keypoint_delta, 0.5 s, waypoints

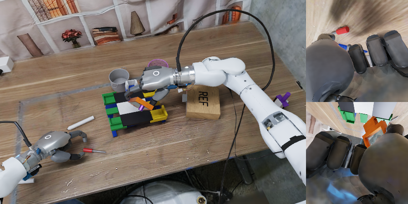R -54 711 470, -50 84 -19, 85 44 -30, 57, tips -40 -137 230, -36 -203 231, -10 -145 131, 11 -149 125, 27 -153 115. L -263 832 350, 57 82 7, -1 -8 100, 38, tips -30 142 236, -30 189 236, -4 146 139, 19 148 135, 33 153 123. Camera 875, 0 83 55, 100 0 0

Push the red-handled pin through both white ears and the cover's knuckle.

R489502493553532546484494587i500500500l500500500 L500496503500500497500500506i500500500
